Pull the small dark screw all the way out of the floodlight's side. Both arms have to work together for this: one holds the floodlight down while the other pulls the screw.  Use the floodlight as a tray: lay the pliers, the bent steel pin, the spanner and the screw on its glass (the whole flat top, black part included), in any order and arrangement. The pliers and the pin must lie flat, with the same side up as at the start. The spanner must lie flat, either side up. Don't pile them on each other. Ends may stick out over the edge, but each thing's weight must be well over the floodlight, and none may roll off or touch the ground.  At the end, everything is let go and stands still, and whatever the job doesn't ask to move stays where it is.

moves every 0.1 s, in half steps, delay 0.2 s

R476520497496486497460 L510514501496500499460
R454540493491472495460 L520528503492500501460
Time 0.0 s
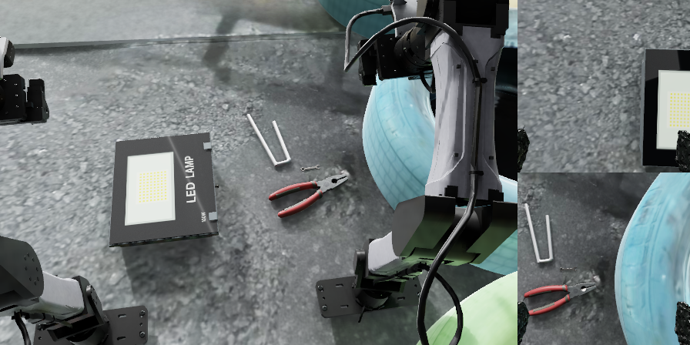C557 R556633389492585552599500516094 L404638367492589545599502514094

R458536494493474495460 L520528503492500501460
R454534495497468493465 L524536503492498501460
R450536497499464494475 L526542504492494503460
R452530497501468496492 L524536503492494503474
R448530494501464496500 L528536504492494503492
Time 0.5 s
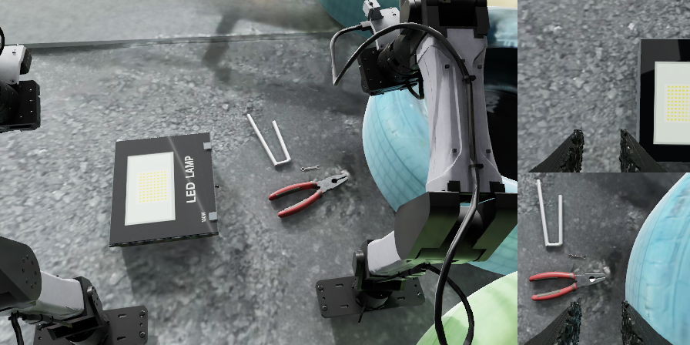C557 R549641387487589543596500529024 L408644368493592540599502512017

R442532496502462498500 L527538506493492505500
R448526496502466498500 L524536503493492503500
R444532496502462500500 L526542504492492503500
R440534497504460503500 L525542506490490503500
R446530496503464505500 L523540505490494503500
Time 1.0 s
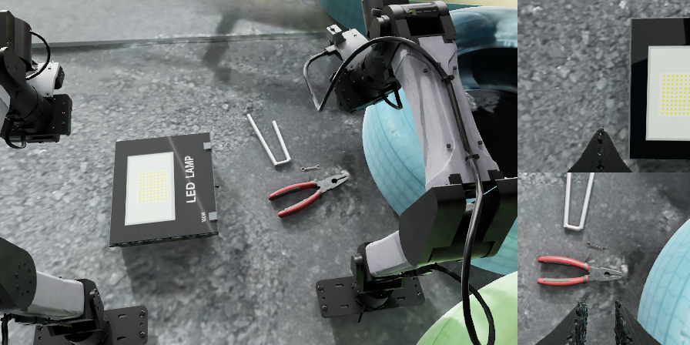C557 R540649385482592535588500547020 L415653368493594532599504510000

R440534495503462505500 L525548506488492502500
R434536498503458507500 L527552506487492504500
R442532497501464506500 L524544503489494504500
R438536497501460506500 L526548504487494504500
R434544498501458508500 L528552504487492504500
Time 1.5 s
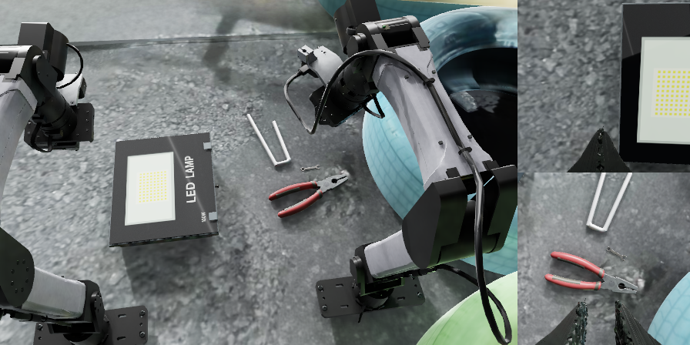C557 R530658383474593528574500567020 L422661369491596525599506511000

R442540496501462508500 L524544502487492504500
R438544495501460508500 L526550502485492504500
R432544496503456510500 L528552502485492504500
R438536495501462510500 L524546500487494504500
R434542494500460512500 L527552498485494504500
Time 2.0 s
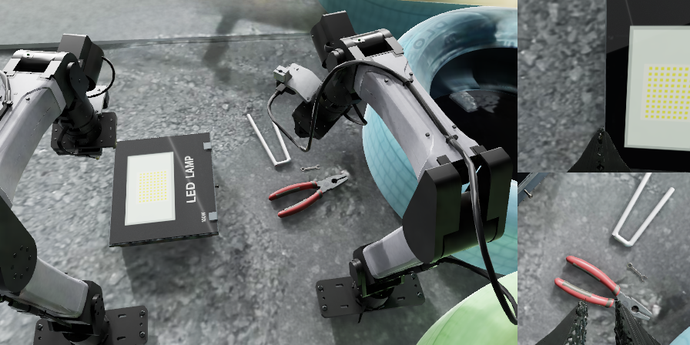C557 R521666382467592520558502582020 L428670370490598518599508512000

R430544494502458514500 L528554500485494504500
R438538493502464512500 L523546497487494504500
R434544492502460514500 L521554495483494506500
R428544491504456517500 L517560494483494506500
R439538491504462515500 L513550494485494506500
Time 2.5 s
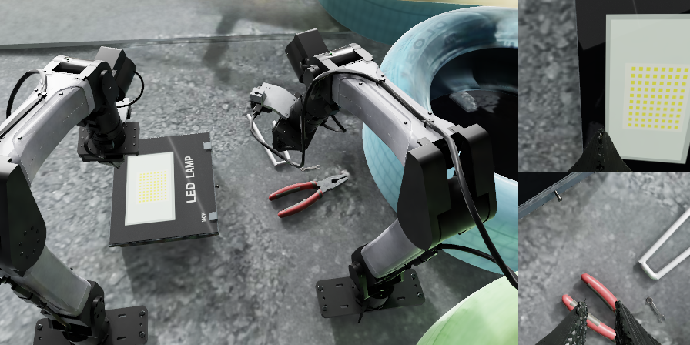C557 R511674380461591512540505592020 L434679371489599510599509511000

R433542488504460515500 L507558491483496506500
R431542490505458519500 L501556490485496504500
R439536491504464517500 L497550490487496504500
R443538488502466516500 L498544488489496504500
R445530490504468517500 L497534490493498503500
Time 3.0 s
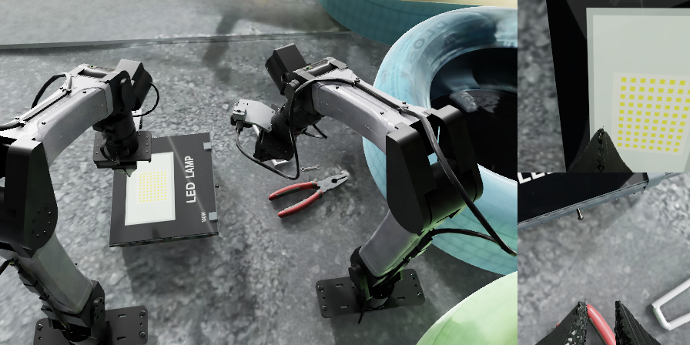C557 R501684379453588503516505599020 L437689372488599502599512512000

R447528488504468517500 L497530490495498503500
R452528485502472514500 L497530490493498503500
R464520487500478512500 L497524490493498503500
R468516487500482512500 L496520489493498503500
R471514488498482512500 L496518485493498503500
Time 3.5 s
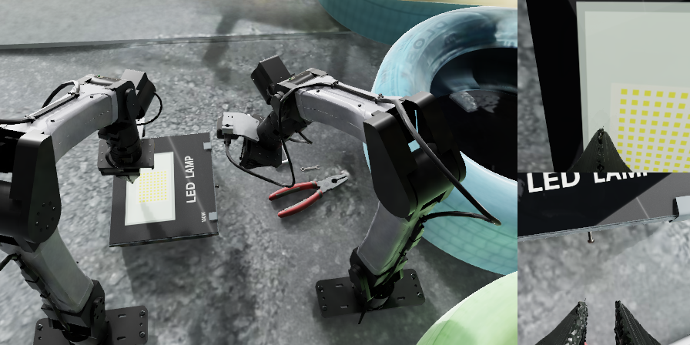C557 R493690379448586498500503600020 L437695372488599502599512512000

R472516484499484510500 L496518485492498503500
R472518482497484510500 L496518485492498503500
R474518482497484510500 L496518485492498503500
R474518484497484510500 L494518483491498505500
R478514485497486508500 L494516483491498505500
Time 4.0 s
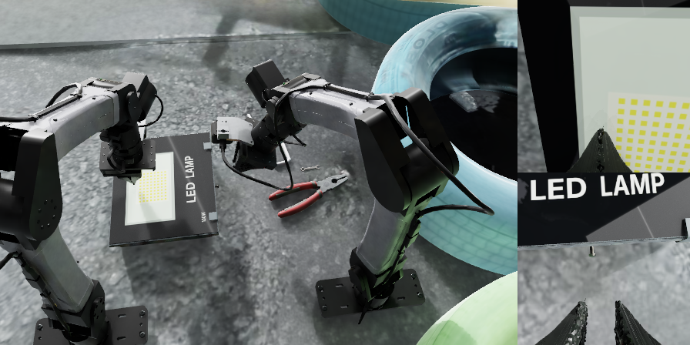C557 R490692379446584496493501600020 L437697373488599502599511512000

R482510483497488506500 L494514483491498505500
R486506484495492505500 L494512483491498505500
R490506484495492505500 L494510483491498505500
R490506484493494505500 L494510483491498505500
R490506482493494505500 L494508483492498503500
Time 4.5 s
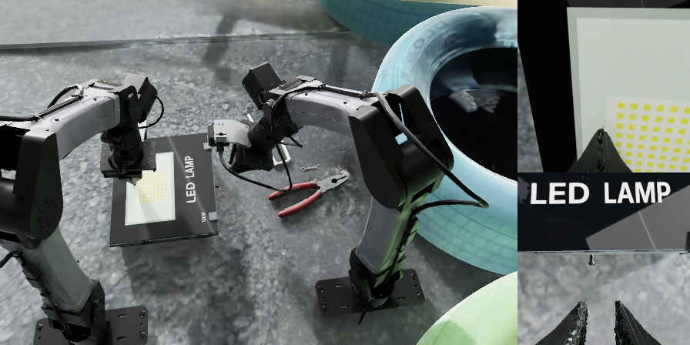C557 R488693379444583495490499599020 L437698373488599502599511513000

R492506485495496503500 L496504485493500503500
R496504489 L498502488493500503500
R497502495 L498502488494500501500
L498502488494500501500
L498502488494500501500
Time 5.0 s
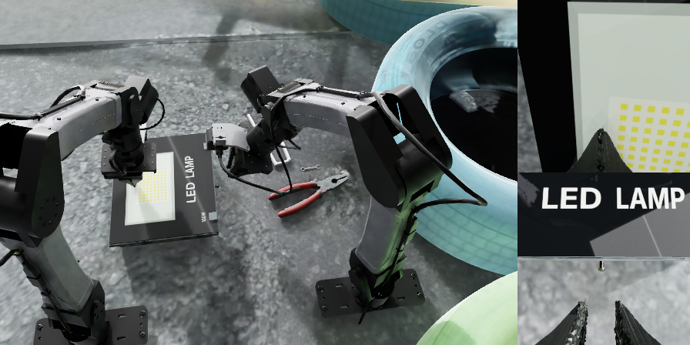C557 R487694376443582492487501599020 L437698372487599501598513513000

L498502488
L498502488
L498502488
L498502488
R490522497 L490514482491500505500
R481538495 L483522477487498506500
R480538497 L483524475487498508500
R479532503 L480530473484498510500
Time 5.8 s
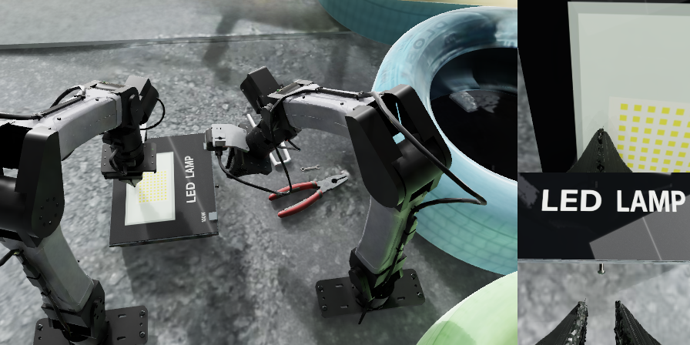C557 R486696376443581491486501599020 L437698372487599501598513513000

R478524511502504500500 L476536470482498512500
R478524509 L474540468482498512500
R483524508 L473544466480498511500
R487516508502506500500 L471546463480498511500
R491514509502506500500 L469548463478498513500
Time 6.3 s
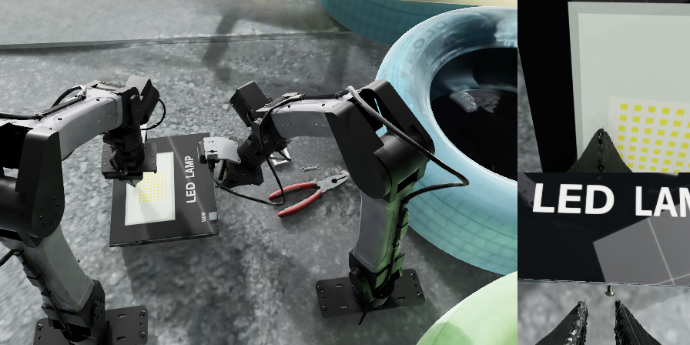C557 R482703374443581488483502599020 L437698372486599501598513513000

R491514509502508498500 L467552463478498515500
R491516509500506498500 L465554463478498515500
R489516506500506498500 L461558460475498517500
R493514509502506498500 L459558460477498517500
R495506509502508498500 L459556460477498517500
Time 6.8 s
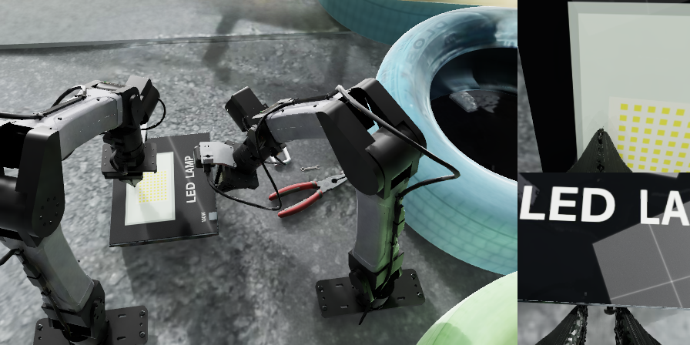C557 R480706374442581489483502599020 L437698372486599501598514513000

R497502510502506498500 L461556460477498517500
R499500510502506498500 L461556460477498517500
R499500510502506498500 L461556460477498517500
R499500510502506498500 L461556460477498517500
R499500508 L461556460477498517500
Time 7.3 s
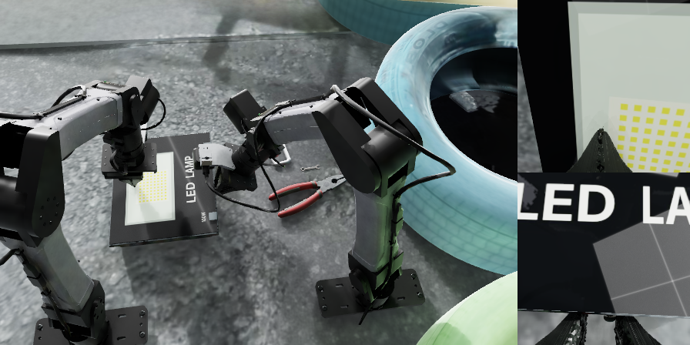C557 R479707374442581489484502599020 L437698372486599501598514513000

R499500508 L459556460477498517500
R499500506 L461556460477498517500
L461556460477498517500
L461556460477498517500
L461556460477498517500
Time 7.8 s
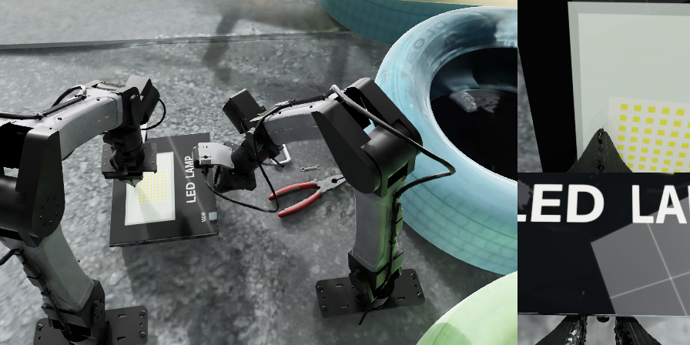C557 R479707375443581491486502599020 L437698372486599501598514513000

L459556460477498517500
R500500500500500500479 L459556460477498517500
R500500500500500500479 L461556460477498517500
R500500498500500500494 L461556460477498517500
R500498498500500500494 L461556460477498517500
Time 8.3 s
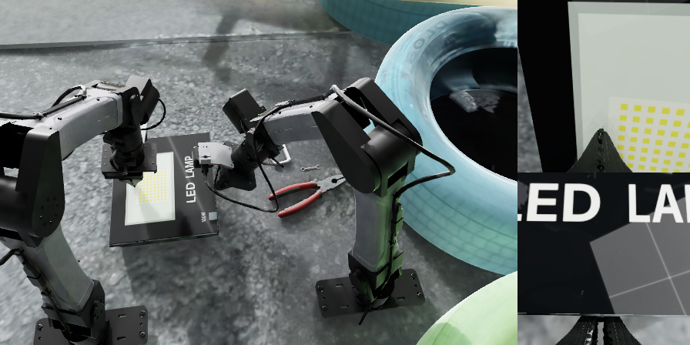C557 R479707375443582491487501599006 L437698372486599501598514513000

R500498498500500500494 L461556460477498517500
R506502499498500498494 L461556460477498517500
R510506497499502494494 L461556460477498517500
R516510498497502492494 L461556460477498517500
R521512497497504490494 L461556460477498517500
R527516498496504487494 L461556460477498517500
R527516498496504487494 L461556460477498517500
R527516498496504487494 L461556460477498517500
R525516498498504488494 L461556460477498517500
R525516498498504488494 L461556460477498517500
R523514495497502490494 L461556460477498517500
R521514495497502490494 L461556460477498517500
R521514495497502490494 L461556460477498517500
R521514495497502490494 L461556460477498517500
R521514495497502490494 L461556460477498517500
R548518493493508477494 L461556460477498517500
R574520491491512464494 L461556460477498517500
R597522486489514454494 L461556460477498517500
R616522483488516446494 L461556460477498517500
R616522481488516446494 L461556460477498517500
R602514479488514456494 L461556460477498517500
R559494480492506475494 L459556460477498517500
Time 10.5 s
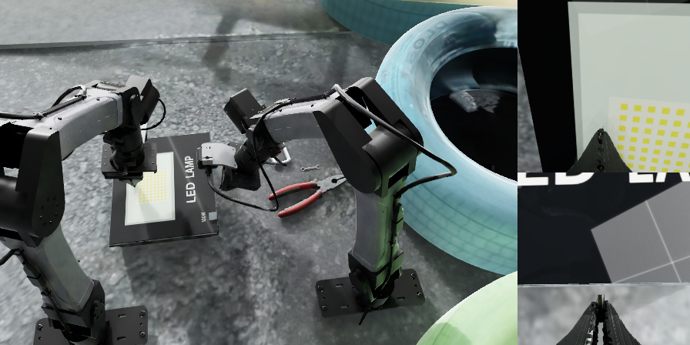C557 R486710375454588492492505600006 L437698372486599501598514513000

R534484487496502489494 L461556460477498517500
R519478493 L461556460477498517500
R508476497 L461556460477498517500
R505474497 L461556460477498517500
R507446497500502502494 L461556460477498517500
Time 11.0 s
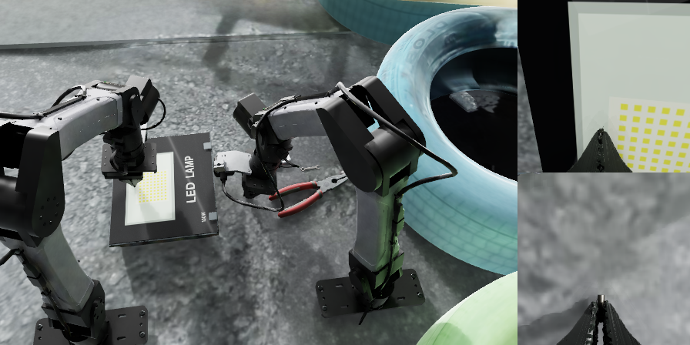C557 R497713373470595490497510599006 L437698372486599501598514513000

R513420496500502500494 L461556460477498517500
R508420501 L461556460477498517500
R499434506503500507494 L461556460477498517500
R498460502501500506494 L461556460477498517500
R498472500 L461556460477498517500
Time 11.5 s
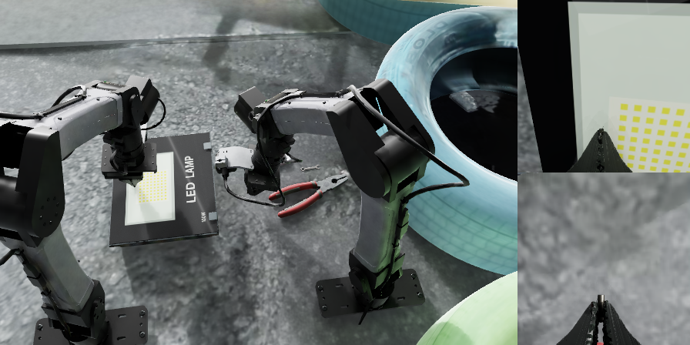C557 R498707372473596489498510599006 L437698372486599501598514513000

R495472503501500508494 L459556460477498517500
R493472505501500508494 L461556460477498517500
R491472507503500508494 L461556460477498517500
R489476504503498508494 L461556460477498517500
R490486501501498508494 L461556460477498517500
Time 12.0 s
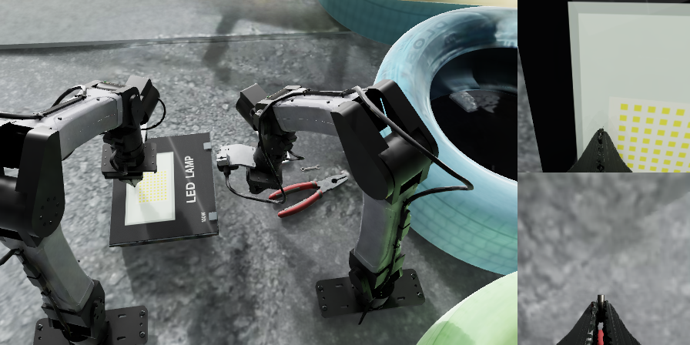C557 R500705372474596489499511599006 L437698372486599501598514513000

R494494497 L461556460477498517500
R496500497 L461556460477498517500
L461556460477498517500
L461556460477498517500
L461556460477498517500
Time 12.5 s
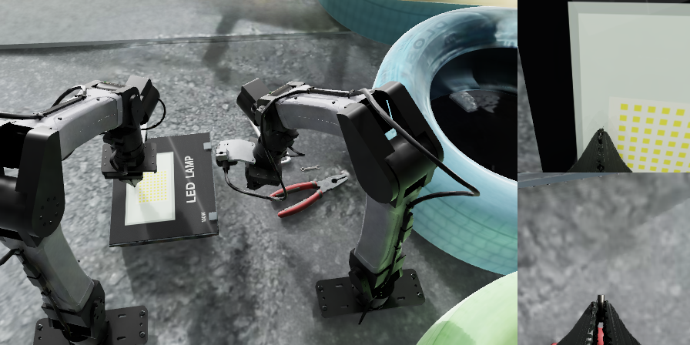C557 R498703373470595490498510599006 L437698372486599501598514513000

L461556460477498517500
L461556460477498517500
L476534474486498510540
L491512491495500503540
L499516492494500499540
L525506498496500487538
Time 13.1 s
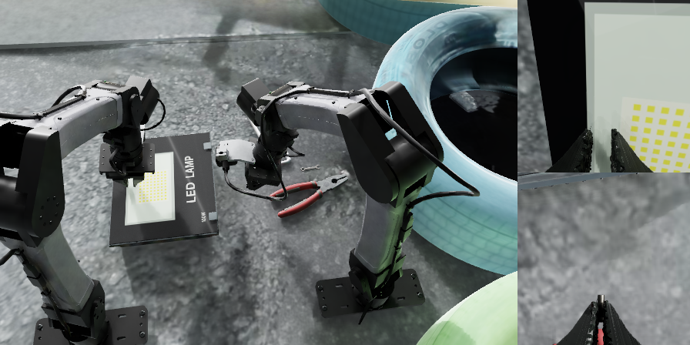C557 R498703372470595489498511599006 L435698372483598501598517513015

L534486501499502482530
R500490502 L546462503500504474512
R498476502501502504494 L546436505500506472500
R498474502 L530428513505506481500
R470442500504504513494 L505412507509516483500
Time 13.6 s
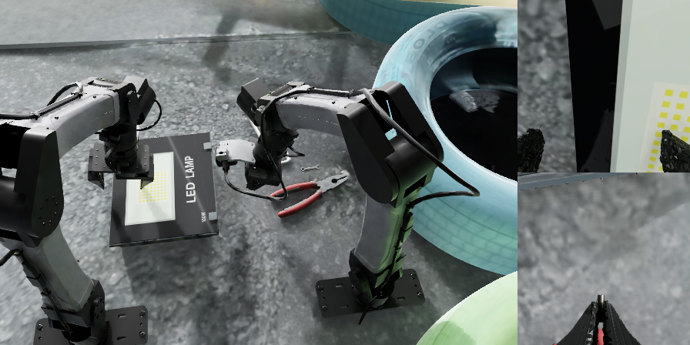C557 R498703372470595489498511599006 L432696369478597496596523514075

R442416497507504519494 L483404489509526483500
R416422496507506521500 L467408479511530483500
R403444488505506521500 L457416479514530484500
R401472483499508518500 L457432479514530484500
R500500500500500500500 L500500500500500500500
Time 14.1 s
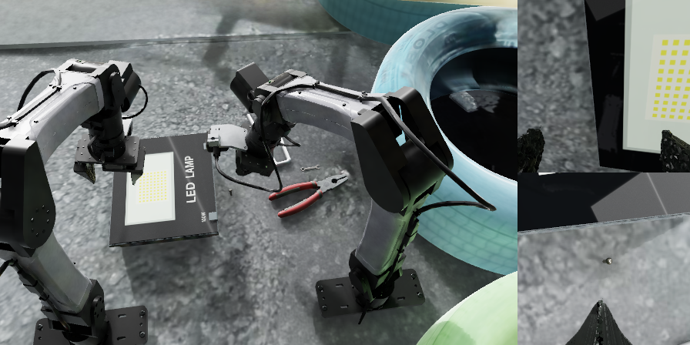C557 R491692374461592495498505600000 L430684365484598493599516505075

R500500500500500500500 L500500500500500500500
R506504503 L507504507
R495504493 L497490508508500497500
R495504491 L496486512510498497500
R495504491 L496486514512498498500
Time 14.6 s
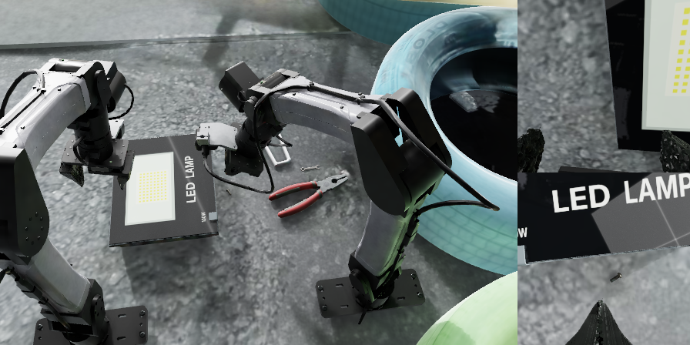C557 R487690373459591495499505600000 L427683362485598489599515500075

R495504491 L498486516512498498500
R495504493 L498486516512500498500
R497504495 L498486516512500498500
L500486516512500498500
L502488514512500498500
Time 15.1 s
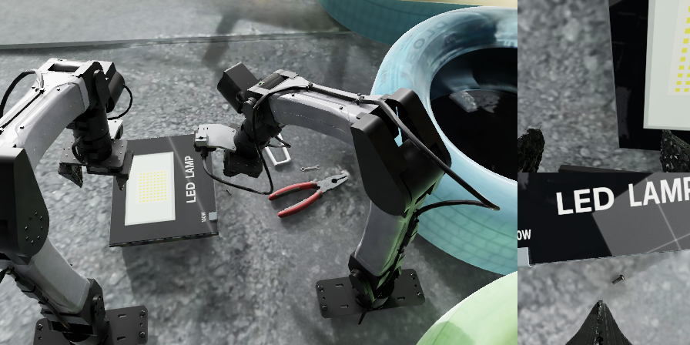C557 R486690372459591494498505600000 L426682361485598489599515501075

L502492514510502497500
L502496514506502499500
L502500512
L503500508
L503500508
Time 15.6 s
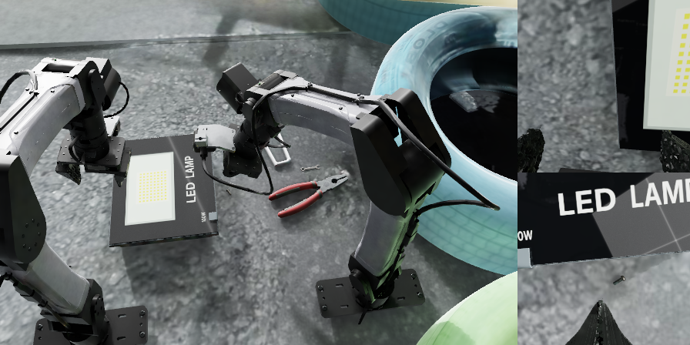C557 R486690372459591494497505600000 L426681362485599493599515502075

R502504498 L503500507
R502504498 L501500504
R502504498
R502504498
hold
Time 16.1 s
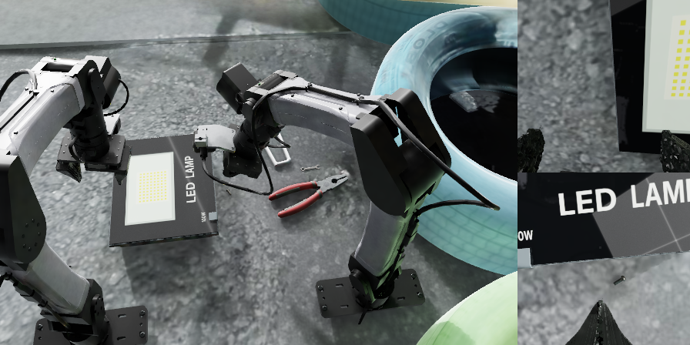C557 R486690372459591494497505600000 L426680363486599494599515502075

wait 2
L502504500
R503526508503494496536
R504552515505488495536
R503576521507482493523
R500582528509478493500
R495560532512480498500
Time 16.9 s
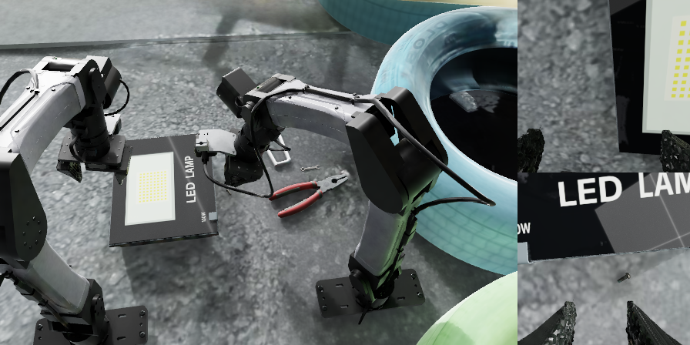C557 R487694371462592492496507600035 L426681363485599494599515501075

R487546530514482502500
R484538526514486504500
R485538522512488502500
R487536520510490501500
R486530516510490501500
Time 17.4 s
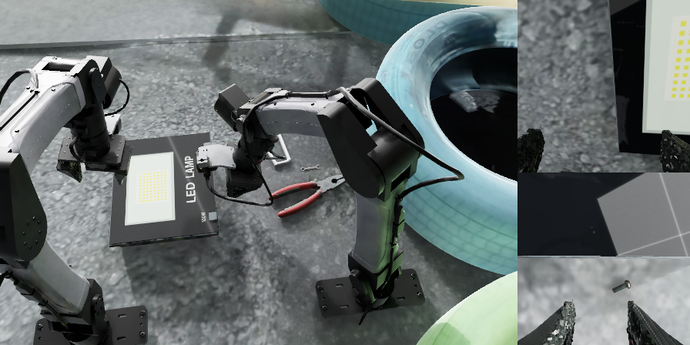C557 R487706372467594490488506599035 L426681363486599494599515501075

R488522514508490503500
R488520512508492503500
R488520510506494503500
R489522508506494503500
R487524508506494503500
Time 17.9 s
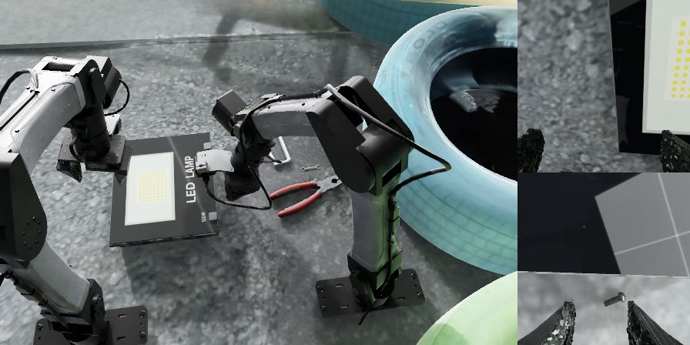C557 R486710374467594491485504599035 L426681363486599494599515501075

R489520508504494503500
R491514509504496503500
R493508509506496503500
R493506509506496503500
R493506509506496503500
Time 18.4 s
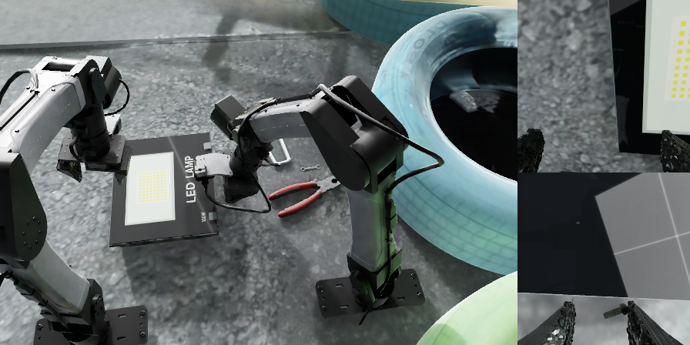C557 R486713373467594491485504599035 L426681363486599494599515501075

R493506509506496503500
R493506509506496503500
R493506509506496503500
R493506509506496503500
R493506509506496503464
R493506509506496503464
R493506509504496503486
R493506509504496503487
R493506507504496503487
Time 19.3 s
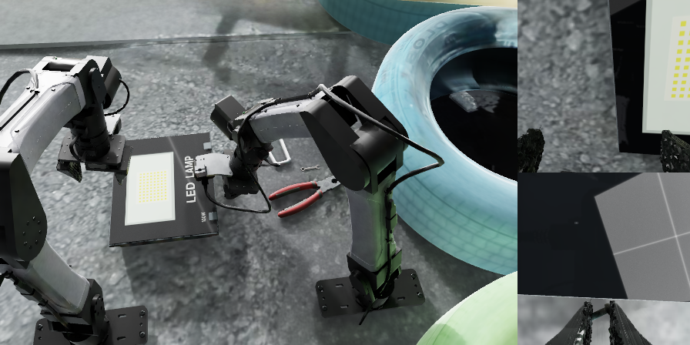C557 R485713373467594491485504599014 L426681363486599494599515501075

R493506507
R493504507
R495504507
R495506507
R495504507
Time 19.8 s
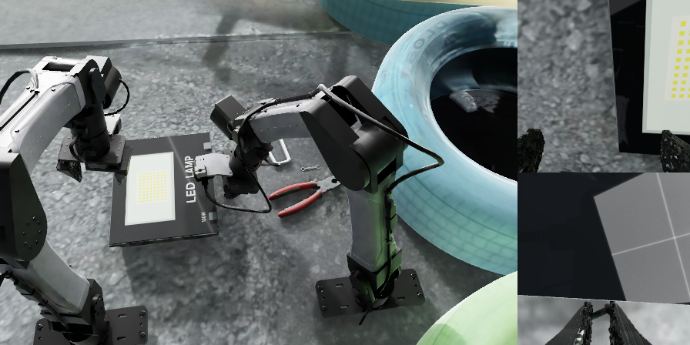C557 R485713374467594492483503598014 L426681363486599494599515501075

R495504507
R495504507
R495504505
R495504505
R493474507 L498500498
R493444507
R493430507 L496498497
R487406506502498502490 L489496490502502498500
R490388499500498502490 L480492485505502497500
R491374495500496502490 L473490480507504497500
R499392492 L477490478507504497500
R492400489496498499490 L476488474508508497500
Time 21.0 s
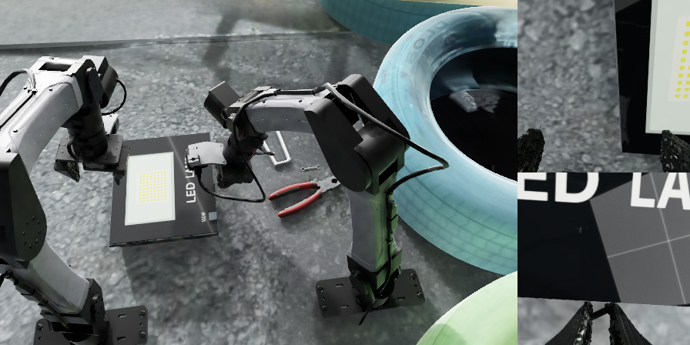C557 R481704377465593494482499598014 L424680363486599494599514502075

R482406487494496499490 L470490471508510497500
R467396491 L463488466510510497500
R477420489494498499490 L472490474508508497500
R471456490491500495490 L472490474508510497500
R463482489487500492490 L470492473509512495500
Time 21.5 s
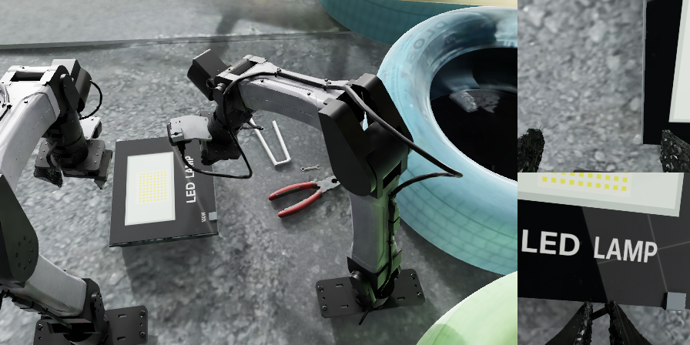C557 R473687380460592498478493597014 L418678359487599498599513502075

R441484499487502494490 L463492466511512496500
R454506499490502497490 L461486466513514496500
R477524495492504497490 L466488469512514498500
R493540491492506497490 L472490474510514497500
R497534495494506499490 L483496479507514497500
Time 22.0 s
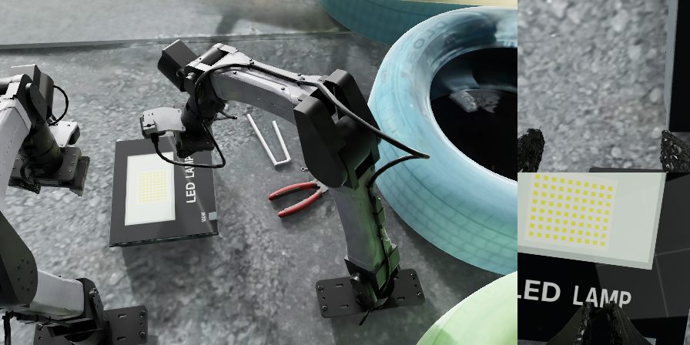C557 R462686382461592495474495597014 L410675354488599504599512500075

R498532498494506499490 L483498481507514497500
R500526498496506499490 L483498481508512497500
R503522496496506499490 L483496479508510497500
R505516497494506499490 L490496484508510497500
R507512495494506497490 L496500489507510497500
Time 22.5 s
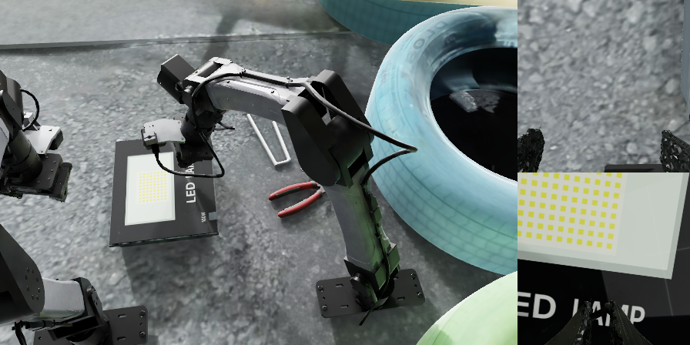C557 R462694381462592493474497597014 L404673350490599507599511497075

R509510495495506495490 L499502492507510497500
R513510492493506493490 L497502492506508499500
R515512492493506491490 L497500490506506499500
R520514491491506491490 L497500490506506499500
R518510490493506491490 L499502492506504499500
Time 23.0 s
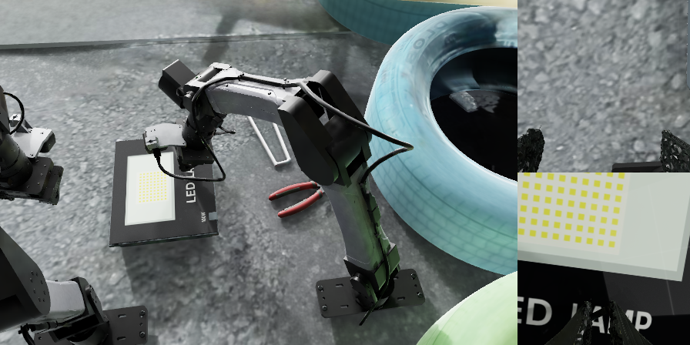C557 R462697381463593493475497597014 L402672348491599509599510494075

R516506490493506493490 L503502494504504499500
R516504490493506493490 L505504495504504499500
R514502490493506493490 L505504495
R514502490493506493490 L505504495
R514502490493506493490 L503502496
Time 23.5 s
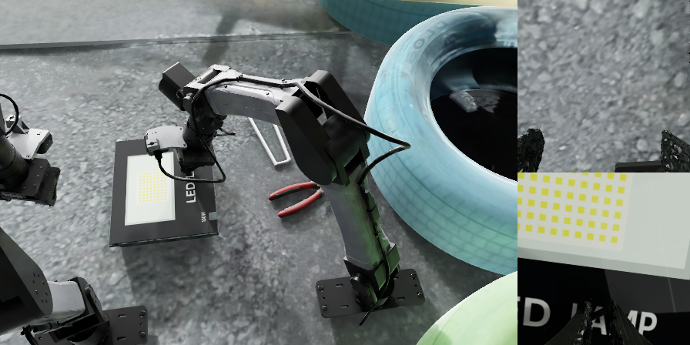C557 R463698381465593493475498597014 L402672347491599510599510493075

R513500492495506495490
R511500492495504495490
R511500492495504495490
R511500492495502495490
R511500492497502495490
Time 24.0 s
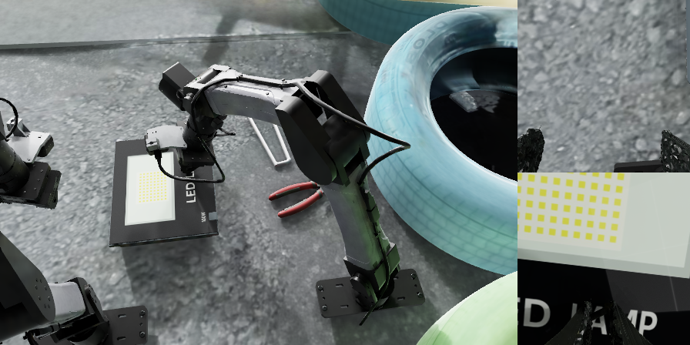C557 R463698381465593493476499597014 L402672347492599511599509492075

R511500494
R511500494
R509500493497500495518
R509500493497500495518
R509500493497500495515
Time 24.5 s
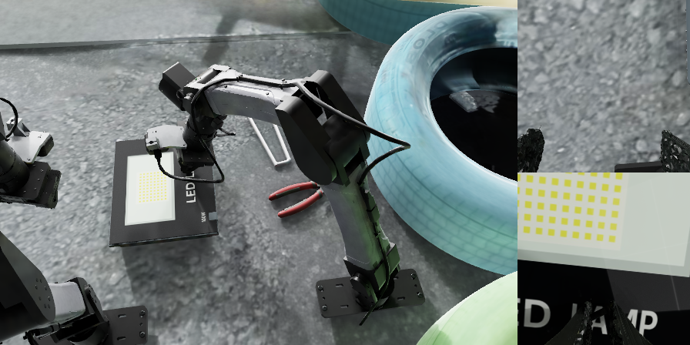C557 R463698381465593493478499597015 L402672347492599512599509492075

R505500497
R505500497
R503500496
R505466497
R506434499
R531432509503500496500
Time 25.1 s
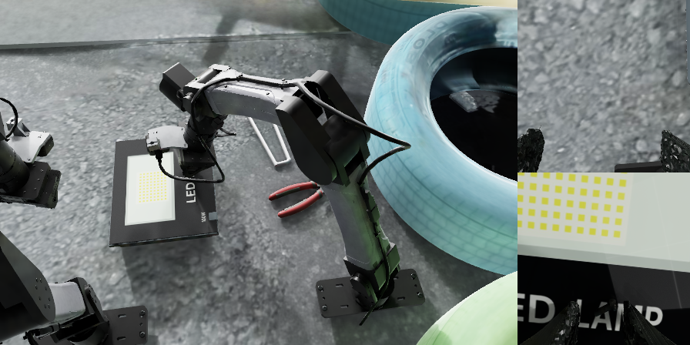C557 R464698380467594491478501597030 L402672347492599512599509492075

R547438525510500499500
R556450531512498502500
R569462540516498502500
R575478541516498500500
R575490539516496498500
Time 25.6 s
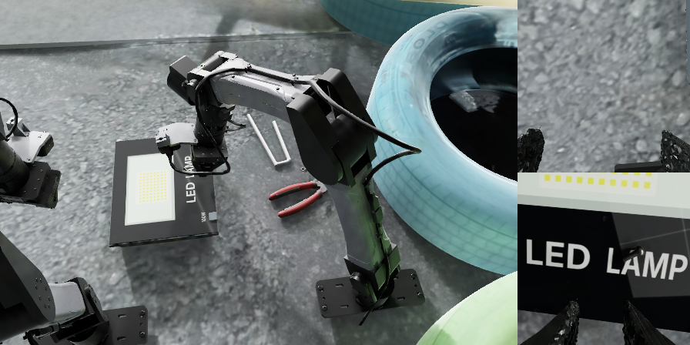C557 R474693378476596487479509597030 L402672347492599512599509492075

R575492541518494499500
R574490545520494501500
R574488545520494501500
R574490547520494501500
R574492545520492499500
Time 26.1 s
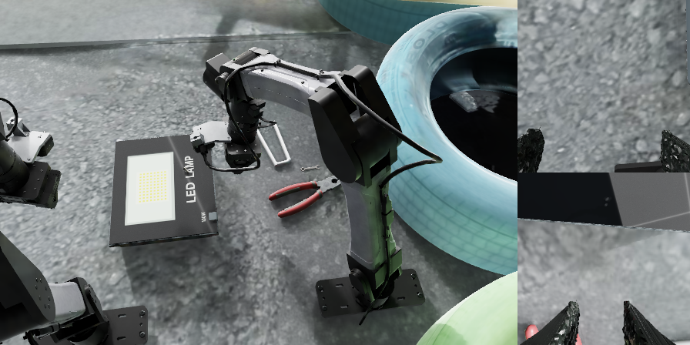C557 R492695381485598487482510598030 L402672347492599512599509492075

R574494543520492499500
R576494546521492497500
R576496548521492497500
R576496548523492497500
R572498547523492497500
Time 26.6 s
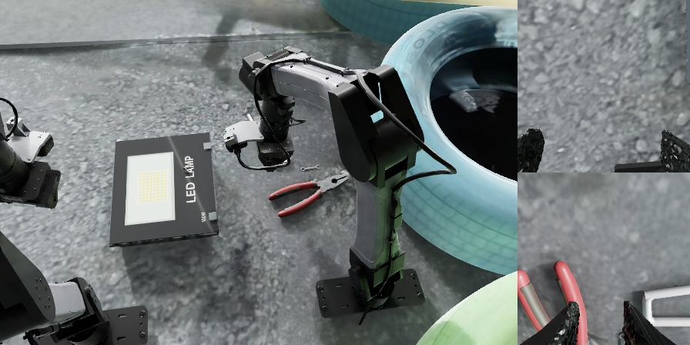C557 R509697384492599488483511598030 L402672347492599512599509492075

R560494547522492499500
R545492551524492500500
R535492550524492502500
R528492547524494503500
R515490547525494506500
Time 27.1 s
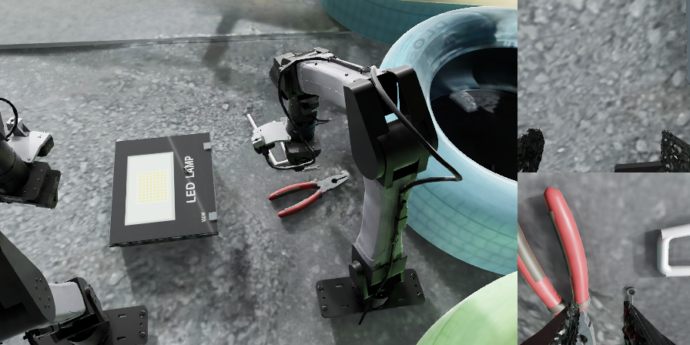C557 R524700385499599487483512598030 L402672347492599512599509492075

R509488548525494506500
R507488550525494506500
R511488550525496506500
R513490550525498506500
R513490550525496506500
